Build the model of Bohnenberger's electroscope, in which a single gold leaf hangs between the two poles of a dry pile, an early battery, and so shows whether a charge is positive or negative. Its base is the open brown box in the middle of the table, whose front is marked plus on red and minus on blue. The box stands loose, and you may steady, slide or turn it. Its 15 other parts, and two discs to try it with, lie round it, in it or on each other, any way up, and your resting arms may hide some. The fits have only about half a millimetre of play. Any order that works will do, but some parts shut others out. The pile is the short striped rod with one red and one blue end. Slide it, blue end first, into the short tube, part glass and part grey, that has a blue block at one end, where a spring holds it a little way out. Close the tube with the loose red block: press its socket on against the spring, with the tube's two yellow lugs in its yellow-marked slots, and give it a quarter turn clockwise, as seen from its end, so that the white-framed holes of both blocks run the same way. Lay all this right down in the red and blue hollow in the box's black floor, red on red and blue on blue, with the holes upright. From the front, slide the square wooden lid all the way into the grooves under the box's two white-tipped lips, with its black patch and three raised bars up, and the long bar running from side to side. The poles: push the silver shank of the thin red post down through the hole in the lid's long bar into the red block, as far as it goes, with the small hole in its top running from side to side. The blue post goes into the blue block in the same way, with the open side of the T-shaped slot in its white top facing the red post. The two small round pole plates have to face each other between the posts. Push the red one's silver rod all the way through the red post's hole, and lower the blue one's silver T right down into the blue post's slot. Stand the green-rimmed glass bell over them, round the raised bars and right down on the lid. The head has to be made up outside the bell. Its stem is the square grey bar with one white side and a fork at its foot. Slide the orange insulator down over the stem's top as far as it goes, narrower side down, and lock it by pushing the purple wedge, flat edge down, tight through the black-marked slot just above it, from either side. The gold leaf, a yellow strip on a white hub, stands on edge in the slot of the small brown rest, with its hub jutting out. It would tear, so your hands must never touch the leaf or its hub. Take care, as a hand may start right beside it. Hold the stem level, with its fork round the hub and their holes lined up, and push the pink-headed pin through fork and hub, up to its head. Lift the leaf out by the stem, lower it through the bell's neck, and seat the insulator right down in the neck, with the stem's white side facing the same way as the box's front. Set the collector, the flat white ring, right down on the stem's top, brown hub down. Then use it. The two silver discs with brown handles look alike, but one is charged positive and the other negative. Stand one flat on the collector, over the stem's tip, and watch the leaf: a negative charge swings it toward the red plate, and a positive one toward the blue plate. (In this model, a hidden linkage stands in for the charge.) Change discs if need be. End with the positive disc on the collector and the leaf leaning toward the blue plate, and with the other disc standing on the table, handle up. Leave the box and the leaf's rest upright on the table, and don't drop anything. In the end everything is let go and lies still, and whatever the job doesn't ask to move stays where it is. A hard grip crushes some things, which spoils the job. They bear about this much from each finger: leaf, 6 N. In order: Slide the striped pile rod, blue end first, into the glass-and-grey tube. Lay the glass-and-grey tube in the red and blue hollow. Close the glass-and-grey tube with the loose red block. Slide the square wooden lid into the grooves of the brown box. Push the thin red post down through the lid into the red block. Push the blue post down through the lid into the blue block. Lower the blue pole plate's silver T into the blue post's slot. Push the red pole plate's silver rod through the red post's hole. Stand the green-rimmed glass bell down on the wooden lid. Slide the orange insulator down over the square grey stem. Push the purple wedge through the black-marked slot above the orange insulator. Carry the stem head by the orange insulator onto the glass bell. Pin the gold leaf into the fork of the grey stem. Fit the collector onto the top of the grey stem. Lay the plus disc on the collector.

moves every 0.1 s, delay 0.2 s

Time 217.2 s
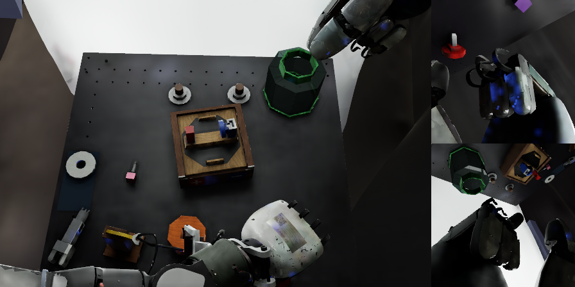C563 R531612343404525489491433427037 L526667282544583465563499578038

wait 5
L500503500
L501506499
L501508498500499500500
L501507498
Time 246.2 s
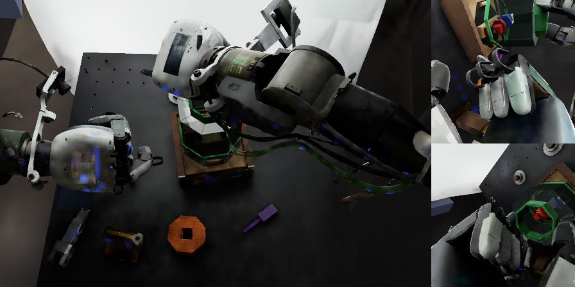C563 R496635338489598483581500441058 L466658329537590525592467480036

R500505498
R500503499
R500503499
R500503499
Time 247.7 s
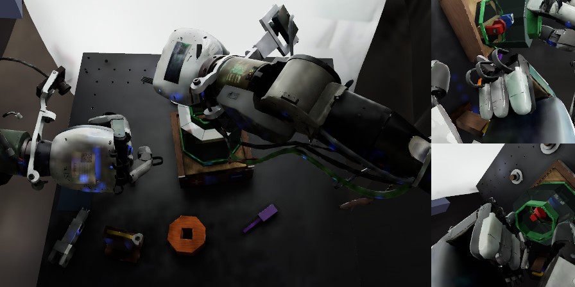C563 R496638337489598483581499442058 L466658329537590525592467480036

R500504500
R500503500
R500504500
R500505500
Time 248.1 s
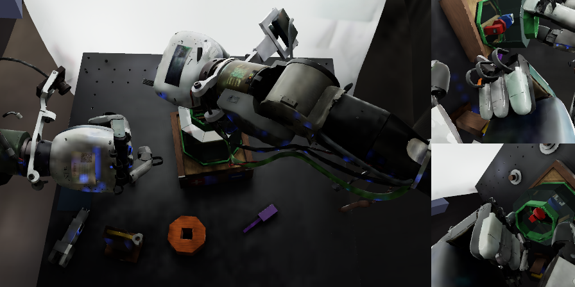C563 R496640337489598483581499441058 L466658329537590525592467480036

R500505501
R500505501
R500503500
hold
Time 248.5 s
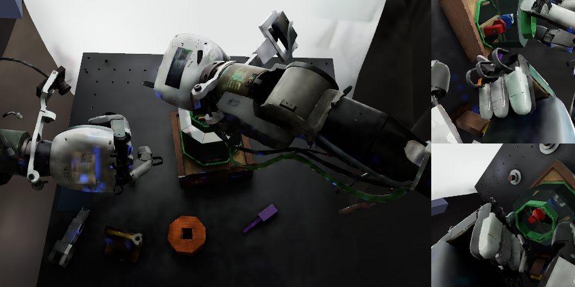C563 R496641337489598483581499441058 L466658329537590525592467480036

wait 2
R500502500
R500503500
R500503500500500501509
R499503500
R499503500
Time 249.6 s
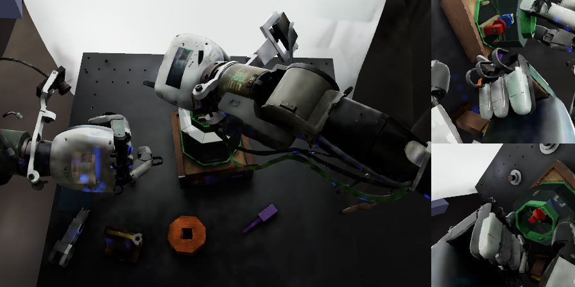C563 R496641338488598484581500441058 L466658329537590525592467480036

R499503500500500500496
R501503499500500500493
R501503498
R500503498
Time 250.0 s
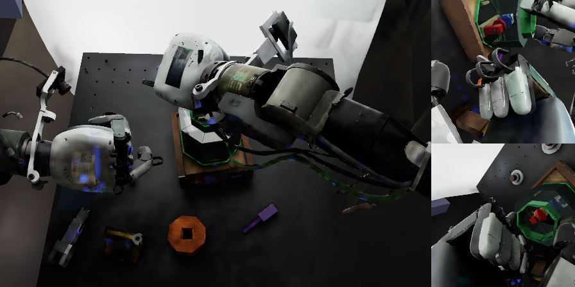C563 R496641338487598484581501441061 L466658329537590525592467480036

R500503499
R500503499
R500503499
R500503499
R500503499
R500503499
R500503499
R500503499
R499503499499500499509
R499503500499500499509
R498503500500500499514
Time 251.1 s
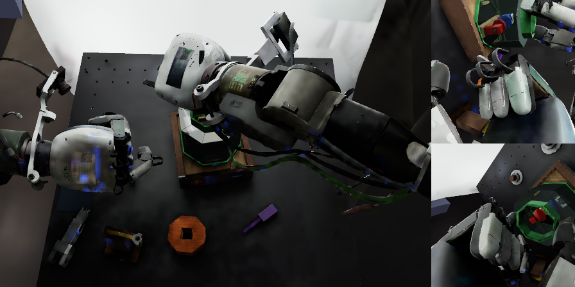C563 R496641338487598484581501441059 L466658329537590525592467480036

R498503500499500499513
R499503499499499499511
R500503498499500499507
R501503498499500499505
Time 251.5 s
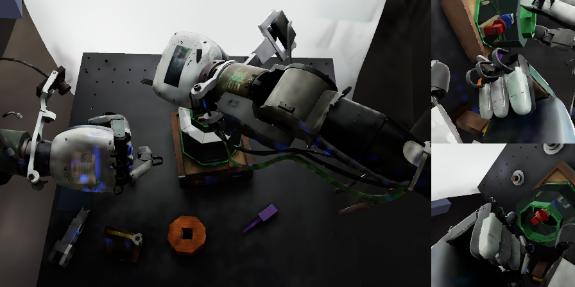C563 R495641339487598485581502442067 L466658329537590525592467480036

R501503498499500499505
R501503498
R501503498
R501502498
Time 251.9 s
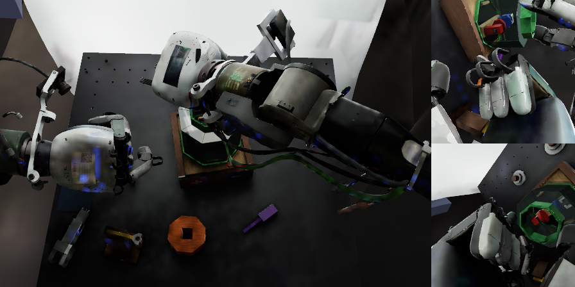C563 R495641339487598486581502442069 L466658329537590525592467480036

R501502498
R501502499
R501502499
R501502499
R500499499 L497493495501501501505
R500495500 L493486490501501501505
R499490500 L487480481500502502500
R499485501 L481476477501502504500
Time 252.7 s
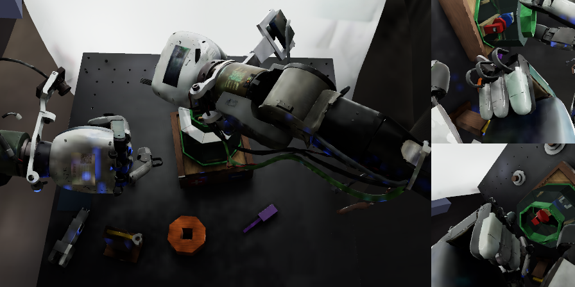C563 R495641339488598485581501442069 L466658328537590524592468479037

R498479503 L479475474501502505500
R497476503502501502500 L478481472500502506500
R496473502502502503500 L477487469499502507500
R496472501502502503500 L476491467498502509500
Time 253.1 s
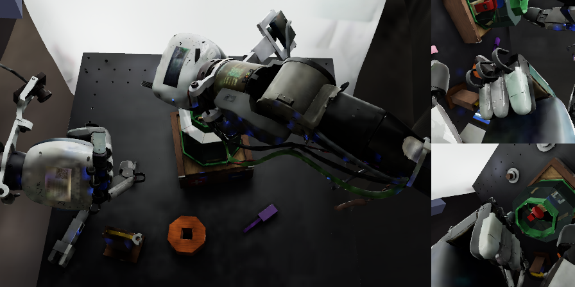C563 R496640337490597480580497441070 L460651319533591523593472475037

R496475497501504503500 L476499467497502510500
R496478493500507503500 L477506468496502510500
R496480490499508503500 L478511468495502511500
R495483490499509503500 L480516470494502511500
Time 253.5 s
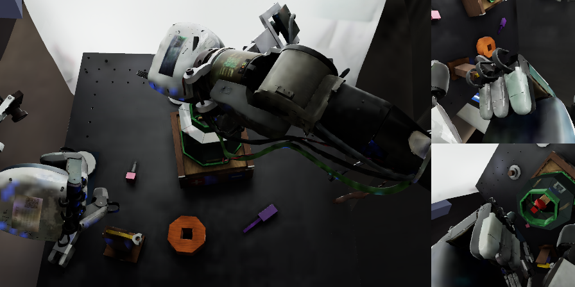C563 R495634333485596477575496434070 L451650306522596519594483472037

R495486490500509503500 L482521473493503511500
R495488489500509503500 L483524474492503511500
R494491485500511504500 L486528479493503509500
R493494483500513505500 L490532482493503507500
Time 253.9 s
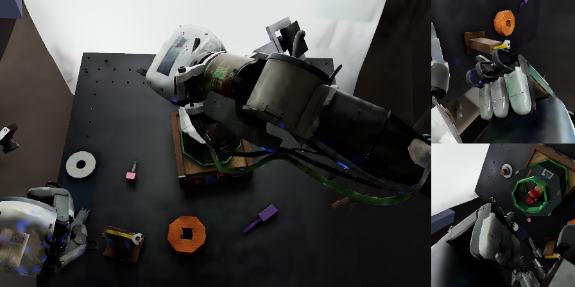C563 R494633328479594474565493425070 L444656297510599511595494469037

R495494489501507503500 L495524489495502504500
R495497488502508504500 L499517495
R494500485501513507500 L500513499
R495507481501514507500 L499509499
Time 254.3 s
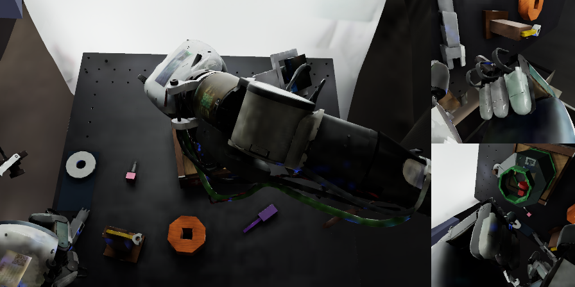C563 R493633322470592475551494414070 L440666291502600504594500466037

R496510480501514508500 L500505499
R497513480502513509500
R497515480502512509500
R498519479501512510500
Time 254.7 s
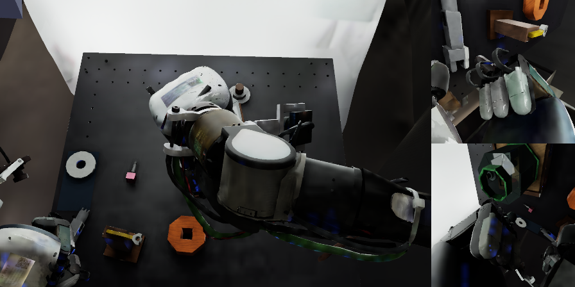C563 R490637314454587483530497405070 L440668291501600503594500466037

R498521480501512511500
R498525480501511511500
R498526480501510511500
R498517486501505506500
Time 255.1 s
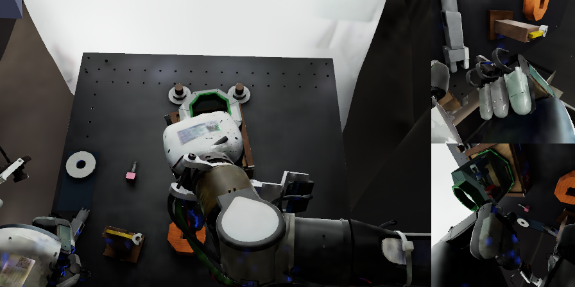C563 R489648306436577496507500400070 L440668291501600503594500466037

R497515489500503504500
R494513493500503506500
R495513493501502505500
R496512493500501504500
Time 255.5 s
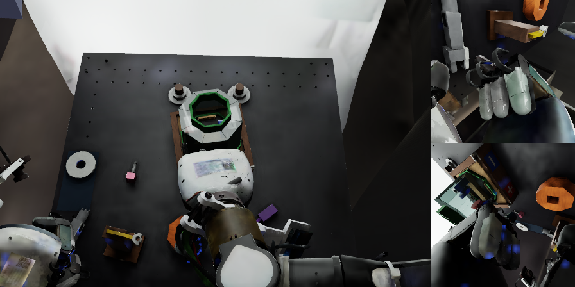C563 R489656301430572502497500400070 L440668291501600503594500466037

R495508496
R495505499501499502500
R495503500
R495502501
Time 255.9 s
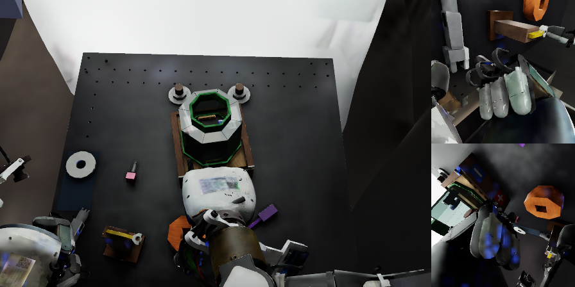C563 R489662298428569504493498400070 L440668291502600503594500466037

R495502502502499501500
R495502502
R496502503
R496499503
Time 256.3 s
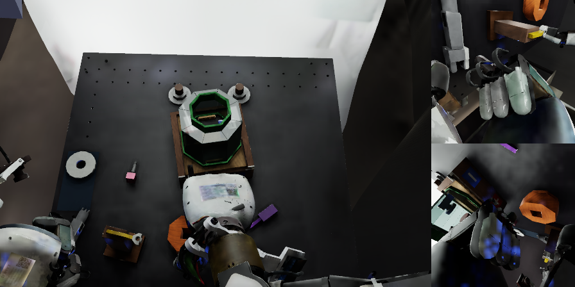C563 R489665297427568504492498400070 L440668291502600503594500466037

R496496504
R495495503
R495494503
R495495503
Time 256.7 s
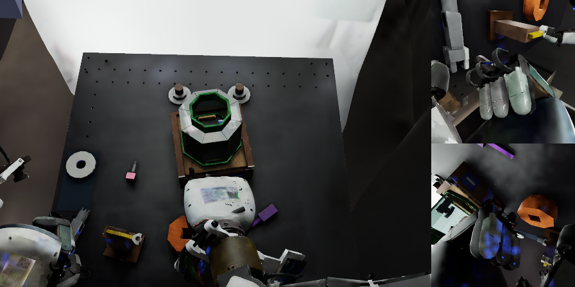C563 R489666297427569505492498400070 L440668291502600503594500466037

R495494503
R496495503
R497497502
R498498502
hold
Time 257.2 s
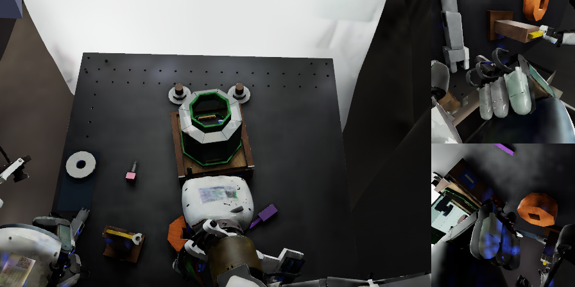C563 R488666298427568504493499400070 L440668291502600503594500466037

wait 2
L500503501
L501506502501500499500
L501506501
L500507499
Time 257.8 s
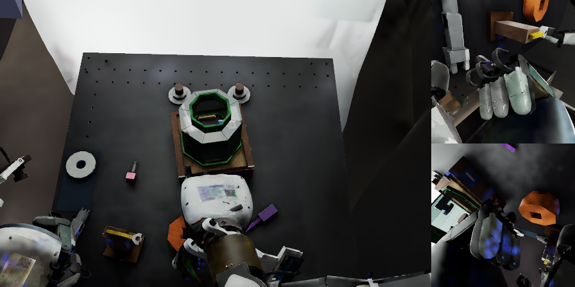C563 R488665298427568504493499400070 L440669291502600504594500466037

L500506499
L500507499
L500507499
L500505499
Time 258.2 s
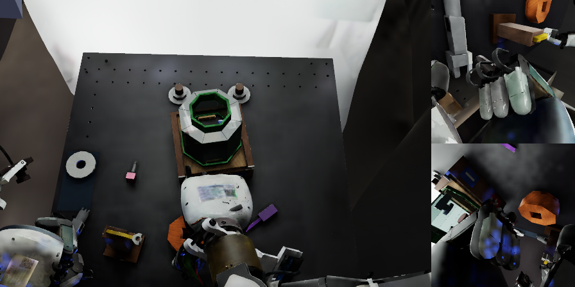C563 R488665298427568504493499400070 L440671292503600505594499466037

L500502499
hold
hold
L500501500500500500496
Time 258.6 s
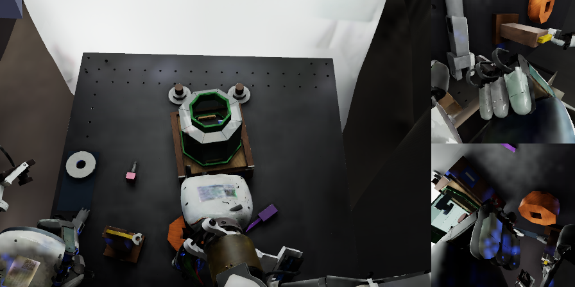C563 R488665298427568504493499400070 L440672292502600504594499466037

L500502500
L500503500500500500492
L500503500500500500494
L500503500500500500494
L500503500
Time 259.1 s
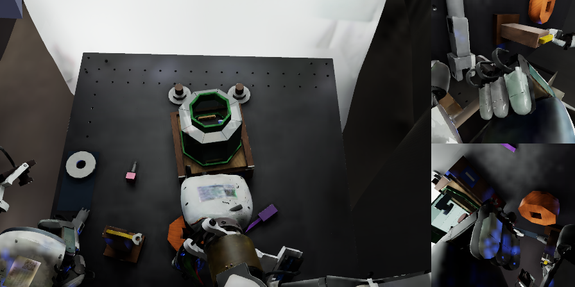C563 R488665298427568504493499400070 L440673292503600505594499466035

L500504500
L500504499
L500504499
L500500500
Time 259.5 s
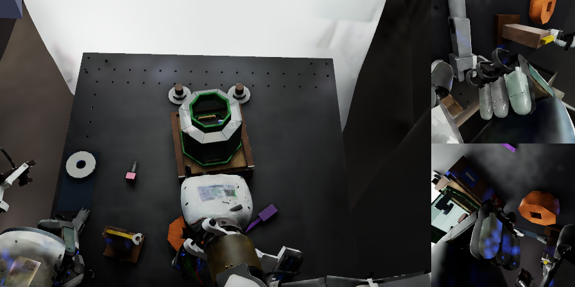C563 R488665298427568504493499400070 L440673292503600505594499466031

hold
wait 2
L499501500500500500493
L499501500500500500493
L500501500500500500495
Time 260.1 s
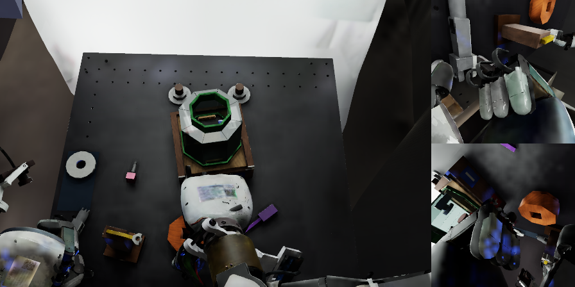C563 R488665298427568504493499400070 L440673292503600505594499466030

hold
hold
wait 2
L500503499500500500477
L500505500500500500477
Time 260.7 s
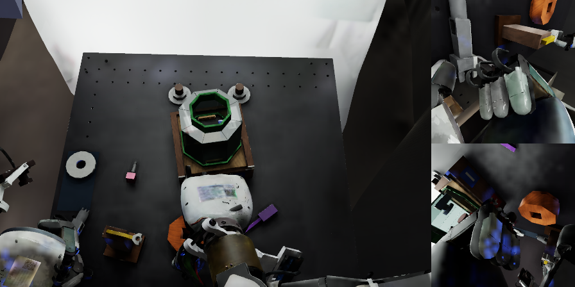C563 R488665298427568504494499400070 L440673292503600505594499467025

L500504499500500500479
L501504499500500500479
L500504500500500501480
L501504499
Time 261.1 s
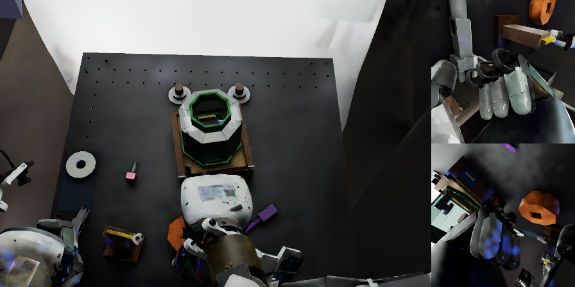C563 R488665298427568504494499400070 L440673292504600505594498467025

L501503500
L501503500
L500502500
L500500500500500500490
hold
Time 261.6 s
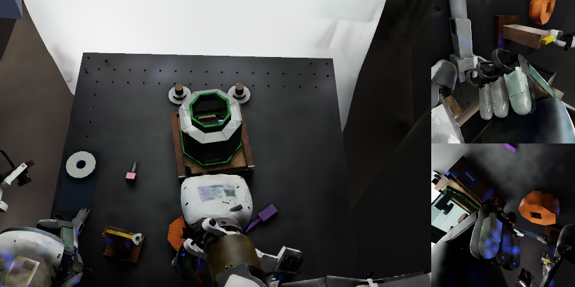C563 R488665298427568504494499400070 L440673292504600505594498467024

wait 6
R500502500
R499505500499501501500
R499506500
R499507500
R500509499
R500507498500501500500
R501507498
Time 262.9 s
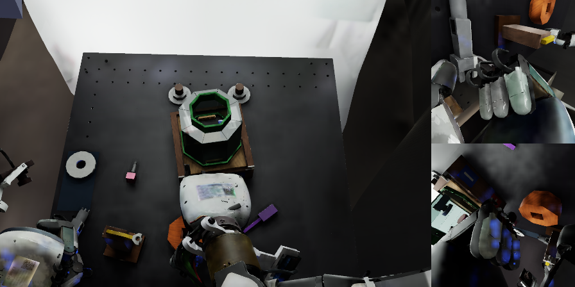C563 R487666299426567505493499400070 L440673292504600505594498467024

R501507498
R502508499
R501508499
R501506499
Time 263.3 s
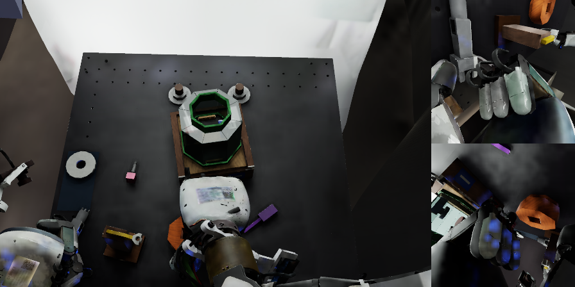C563 R487668299426567505492500400070 L440673292504600505594498467024

R501504499
R501502499
R501502499
R501502499
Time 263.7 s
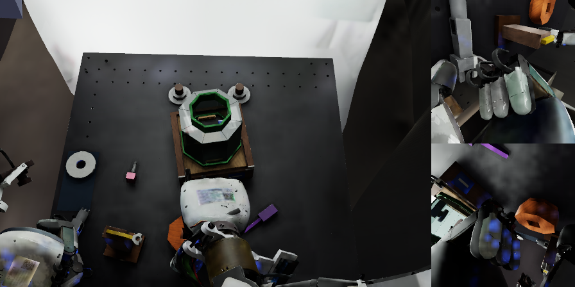C563 R487670299426567506492500400070 L440673292504600505594498467024

R501502499
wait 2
R500500500500500500495
R500501500500500500495
R500501500500500500492
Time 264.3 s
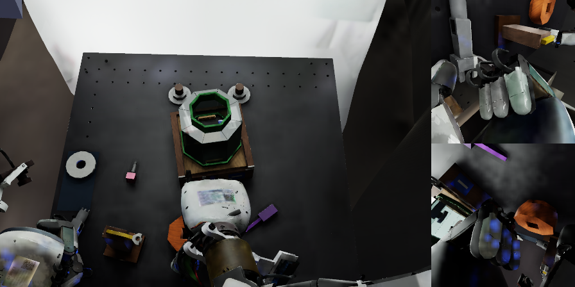C563 R487670298426567505492499400070 L440673292504600505594498467024

R500501500500500500493
R500501500500500500491
R500501500500500500494
hold
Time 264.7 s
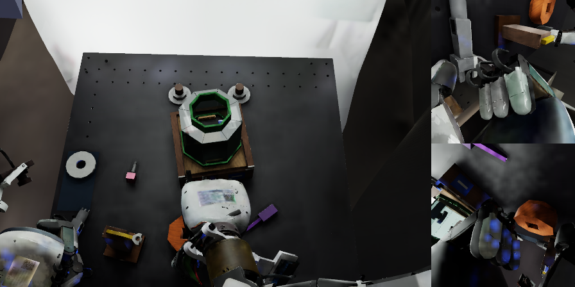C563 R487671298426567506492499400064 L440673292504600505594498467024

hold
hold
hold
R500500500500500500460
R500500500500500500460
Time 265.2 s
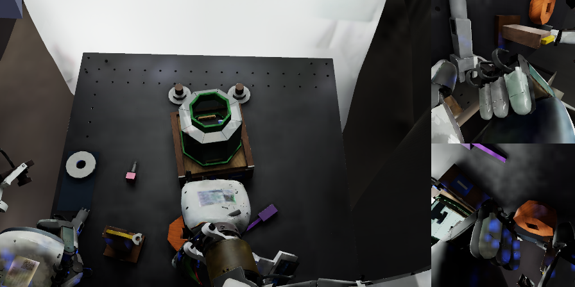C563 R487671298426567506492499400060 L440673292504600505594498467024

R500500500500500500460
R500500500500500500460
R500500500500500500460
hold
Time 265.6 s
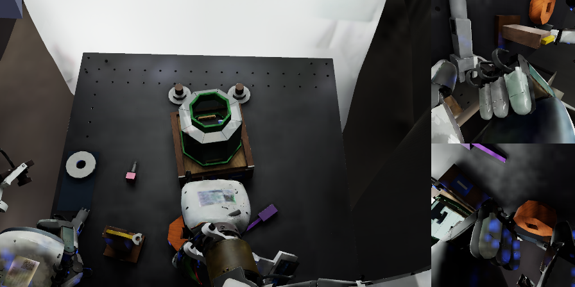C563 R487671298426567505492499400055 L440673292504600505594498467024

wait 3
R500496500 L500497500
R500492500 L500493500
R501481500 L500486500
R501471501501500502490 L500478500
R503461504502502505490 L500475501
R507459505502503506490 L499475502
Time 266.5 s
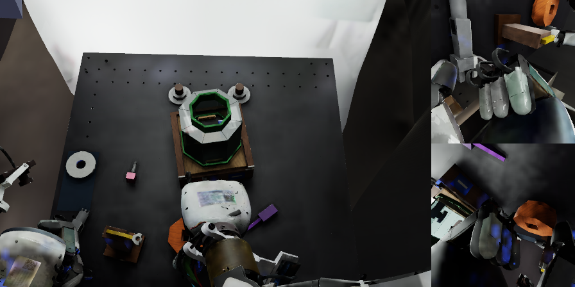C563 R488668297426567504492498400055 L440672291502600504594499466024

R509460505501504505490 L499477501
R513452505501506506490 L505471500503501497490
R514443505501507509490 L511464500505503495490
R518438506500509511490 L523457499509505492490
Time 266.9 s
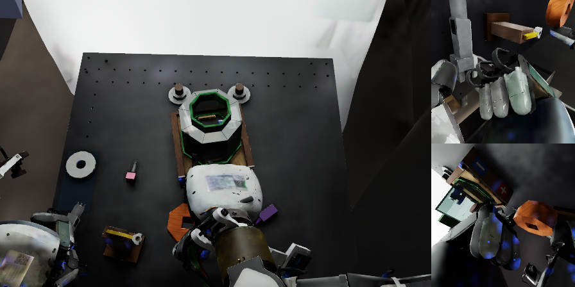C563 R489654298422562507489498401055 L440665292502600505594500466024

R521438507499511512490 L532453500512507490490
R524441508497512513490 L539455498513509489490
R524444508496513514490 L542457498514511488490
R522455507494512513490 L540465497512511490490
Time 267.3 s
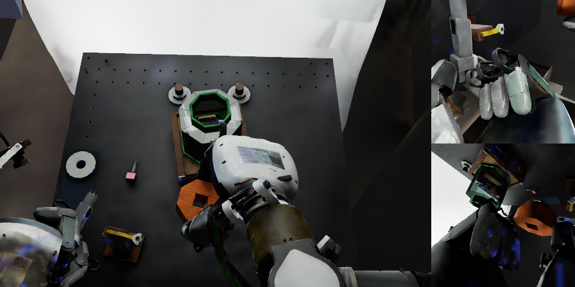C563 R495633299416552515479493403055 L450652292512598516591495459024

R520464507494510512490 L537471498510510491490
R516474505494508510490 L530478498508509493490
R515479506493508510490 L532483497508510494490
R516482506491508510490 L536485497508512495490
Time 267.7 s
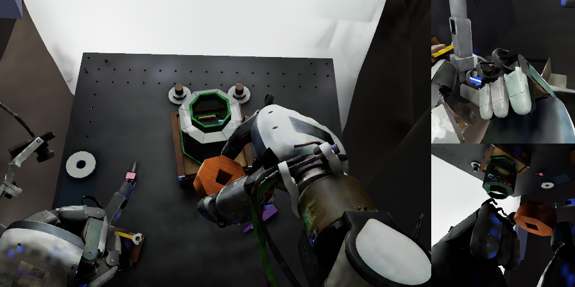C563 R501618300411540522469481407055 L464641291526593528584493446024

R514485506492507509490 L534487496506511495490
R514488506492507509490 L536490496506511495490
R514491505490507509490 L537494496506513497490
R513493504491506508490 L535496496506513498490
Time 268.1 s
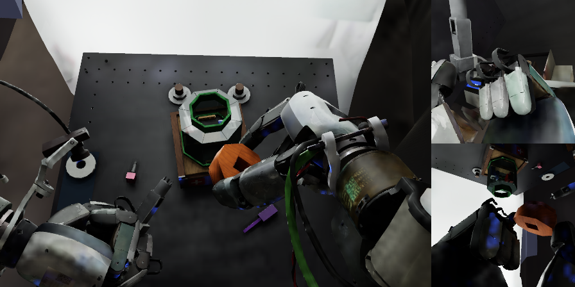C563 R506612301409532526464467413055 L475637291534588533576495435024

R513494506490506507490 L537500496505513498490
R513497505488506507490 L537505496504513499490
R511498505489505507490 L534506497503512500490
R513500505488506507490 L529507496502510500490
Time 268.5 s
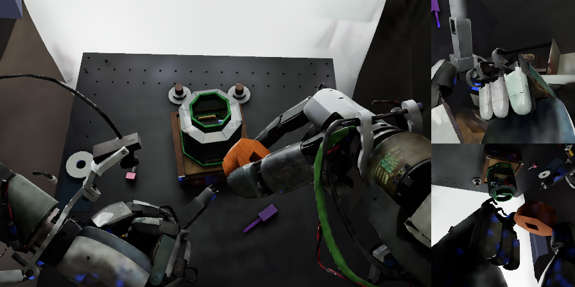C563 R510611301408527528462452421055 L488637289540585534565500424024

R514503505485506508490 L524509497501508501490
R515507505482506507490 L513506497500505501490
R516510506481507507490 L506501497499503500490
R515514506481507505490 L500499498
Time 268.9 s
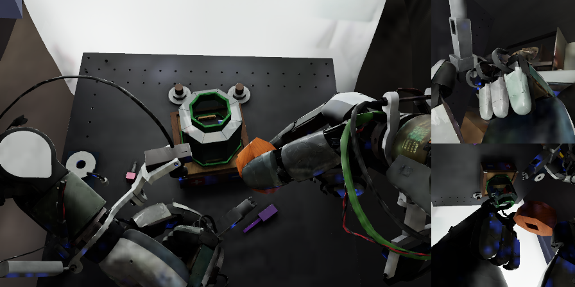C563 R514612302407522529464433436055 L499641288543584533555505417024

R515517505481506504490 L498498499
R513521504482505502490 L498498499
R510521504484505500490 L498498498
R506517503487503500490 L498498499
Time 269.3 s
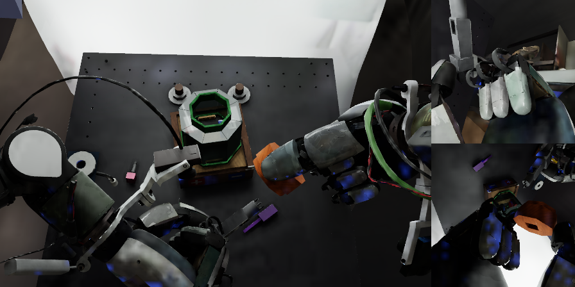C563 R519617303407523530465418455055 L499641289543584533555504416024

R501513500491502499490
R498511499495501499490
R497509497496500499490
R497508497497500500490
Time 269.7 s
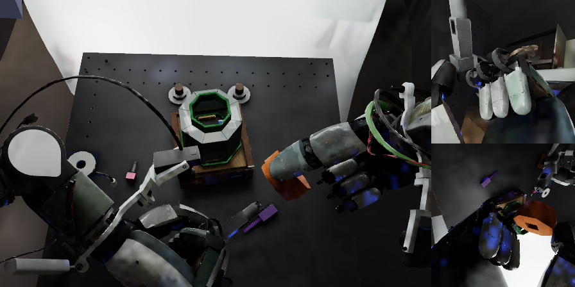C563 R521623304409528530463413469055 L499641288544584532554504416024

R497506498497500500490
R496505497
R494503496
R494502496
